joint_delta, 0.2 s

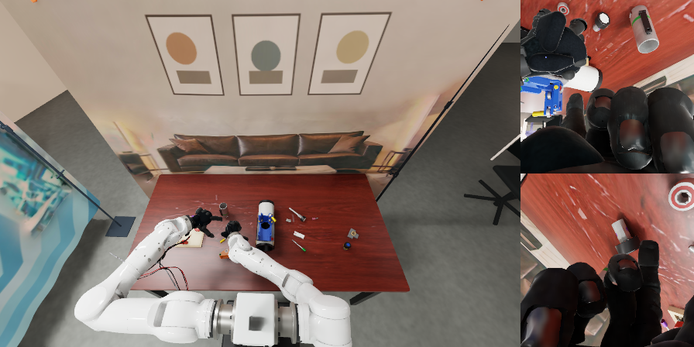R joints -62 -99 27 -65 -106 14 35, 453 155 58, 3 -14 -99, -97 -23 0, 35, tips -56 -133 167, -29 -172 164, -30 -151 102, -14 -149 95, -3 -130 70. L joints 93 -5 -78 -112 23 -20 -8, 411 253 245, -14 -40 -91, 94 -34 0, 73, tips -57 112 204, -35 196 198, -1 133 118, 2 131 100, 14 126 83. Camera -71 -30 1282, 63 4 -77, 4 -100 -2

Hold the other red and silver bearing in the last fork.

R501498495518496502488503t500500500i500500500l500500500 L500500500500500500500502t500500500i500500500r500500500l500500500
